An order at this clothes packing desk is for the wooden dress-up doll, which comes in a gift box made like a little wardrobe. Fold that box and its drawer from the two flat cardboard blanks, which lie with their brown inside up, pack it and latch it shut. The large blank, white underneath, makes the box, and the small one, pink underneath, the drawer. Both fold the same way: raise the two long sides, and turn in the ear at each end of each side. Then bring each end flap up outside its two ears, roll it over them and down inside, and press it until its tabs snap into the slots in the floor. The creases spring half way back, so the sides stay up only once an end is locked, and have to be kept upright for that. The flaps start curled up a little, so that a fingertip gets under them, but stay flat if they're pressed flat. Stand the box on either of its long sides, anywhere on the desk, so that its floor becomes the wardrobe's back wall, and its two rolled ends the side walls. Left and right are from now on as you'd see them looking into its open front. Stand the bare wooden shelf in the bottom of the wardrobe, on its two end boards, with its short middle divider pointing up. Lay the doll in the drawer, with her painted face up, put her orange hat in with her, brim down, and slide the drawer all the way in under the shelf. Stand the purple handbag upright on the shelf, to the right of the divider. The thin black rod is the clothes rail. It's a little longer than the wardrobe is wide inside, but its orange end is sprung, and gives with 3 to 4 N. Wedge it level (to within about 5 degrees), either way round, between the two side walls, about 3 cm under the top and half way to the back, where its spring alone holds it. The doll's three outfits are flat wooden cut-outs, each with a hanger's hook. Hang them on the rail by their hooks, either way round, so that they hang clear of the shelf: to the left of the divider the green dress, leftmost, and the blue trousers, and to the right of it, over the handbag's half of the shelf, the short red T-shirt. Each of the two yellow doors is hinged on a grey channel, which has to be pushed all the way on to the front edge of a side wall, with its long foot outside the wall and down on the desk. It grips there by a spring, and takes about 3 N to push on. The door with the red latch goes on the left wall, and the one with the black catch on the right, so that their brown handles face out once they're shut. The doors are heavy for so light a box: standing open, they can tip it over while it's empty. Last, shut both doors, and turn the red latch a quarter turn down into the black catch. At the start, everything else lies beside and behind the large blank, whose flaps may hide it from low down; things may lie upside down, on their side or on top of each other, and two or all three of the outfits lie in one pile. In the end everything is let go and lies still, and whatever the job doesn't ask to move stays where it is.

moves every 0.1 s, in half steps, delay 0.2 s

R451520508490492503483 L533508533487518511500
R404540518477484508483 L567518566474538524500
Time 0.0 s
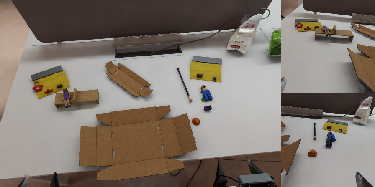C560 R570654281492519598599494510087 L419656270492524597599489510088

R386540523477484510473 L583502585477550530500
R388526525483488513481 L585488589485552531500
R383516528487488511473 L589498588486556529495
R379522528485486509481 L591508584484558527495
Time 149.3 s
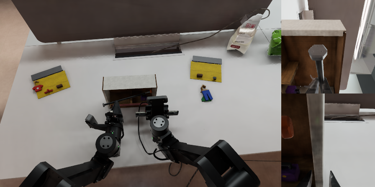C560 R512676349493524597600501508021 L476656336505502600499400502006

R498504500498498496479 L504504528
R498504500498498498492 L512502521
R498504500498498498493 L517504513
R500504500498500498493 L522504506
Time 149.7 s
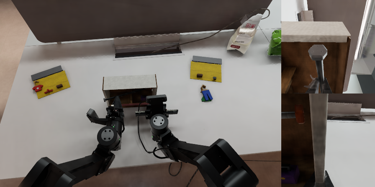C560 R512676350492525597600499508008 L476656341505502600500400502006

L512504503
L512502503
L518500503
L524502504
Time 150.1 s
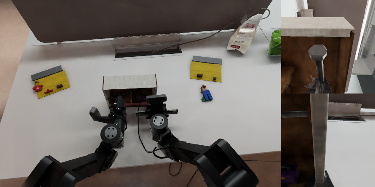C560 R512676350492525597600499508008 L478656343505503600500400503006

L528502502
R496502498 L526502500500506500494
R496502498 L522500498500508500494
R496502498 L520500498500508500494
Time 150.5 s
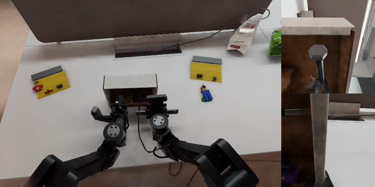C560 R513676350493525597600499507008 L479657344502503600499400503006

R496502498 L520500498500508500494
R496502498 L522500498500510500494
R496502498 L522500498500510500494
R496502498 L520500498500510500494
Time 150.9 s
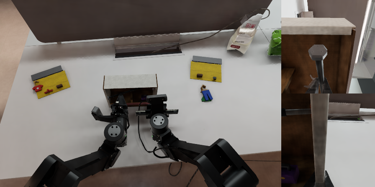C560 R513676350493525597600499507008 L479657344501503600499400503006

R496502500 L520500498500510500494
R496502500 L520500498500510500494
R496502498 L518500498500508500494
R496502498 L514500497500506500494
R496502500 L510500497
R496502500 L506500499
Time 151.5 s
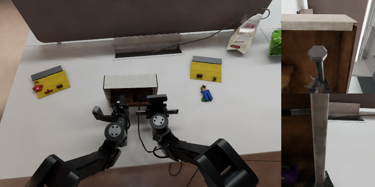C560 R513676350493525597600499507008 L481657344503503600499400503006

R496502500 L504500498
R496502500
R496502500
R496502500
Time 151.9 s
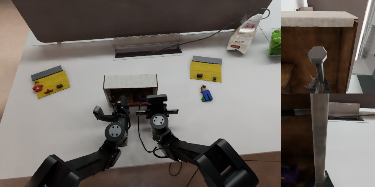C560 R513676350493525597600499507008 L481657344505503600500400503006

R496502500
R496502500 L499500508500508500494
R496502500 L499500516500516500494
L496500524500520500494
L496498524500520500494
L496498522500520500494
L496500520500518500494
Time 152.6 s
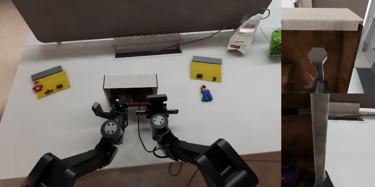C560 R513676350493525597600499507008 L482657346514503599500400503006

L499500516500514500494
L499500514500512500494
L499500516500514500494
L499500516500514500494
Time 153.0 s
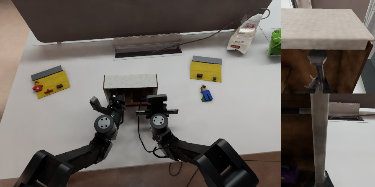C560 R513676350493525597600499507008 L482657349524503597500400503006

L499500510500510500494
L500500504
hold
hold
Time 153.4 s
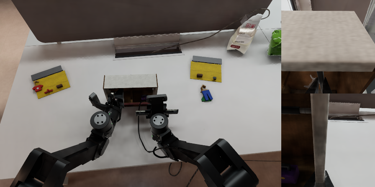C560 R513676350493525597600499507008 L481657351530503595500400503006

hold
L494500501
L488500501
L484500501
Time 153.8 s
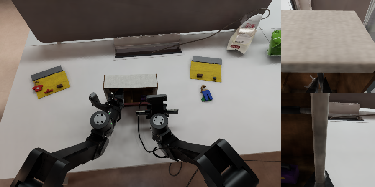C560 R513676350493525597600499507008 L481657351531503595500400503006

L486500499
L490498499
L492498499
L492496501500496502514
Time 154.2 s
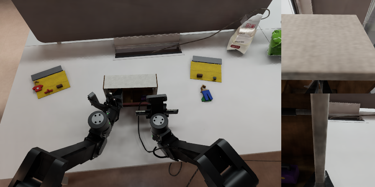C560 R513676350493525597600499507008 L481657351533503594500400503006

L490496501500496502510
L486496503500492500507
R522500502502510500493 L457494514502478500500
R528500504502512500493 L454492516502478500500
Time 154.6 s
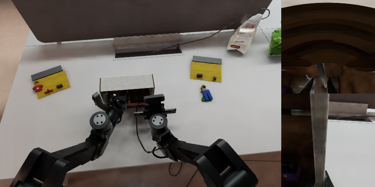C560 R509676349487525596599499513008 L486658349541504591500400504016

R528498504502512500493 L465494511502482500500
R526500504502512500493 L479496506502488500500
R524500504500512500493 L492498503
R522498504500512500493 L496500502
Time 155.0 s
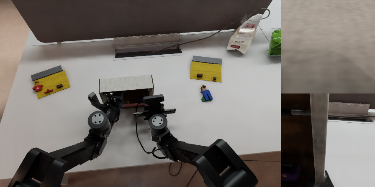C560 R509676349487525596599499514008 L481657351533503594500400503016

R518500503500508500493
R514500503500506498493
R512500503
R510500503
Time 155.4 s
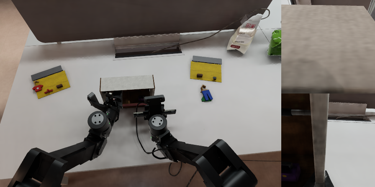C560 R509676349489525596599500512008 L480657351532503595501400503016

R508500503
R504500502
hold
hold
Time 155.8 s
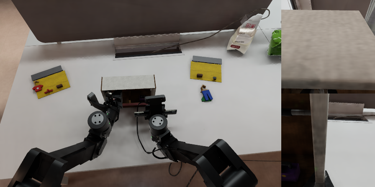C560 R511676349491525596600500510008 L480657351532503595501400503016

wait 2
R500500500500500500515 L491500483
R500500500500500500515 L485502467
R499490458502498500511 L478498450
R491468419506496504500 L473492440
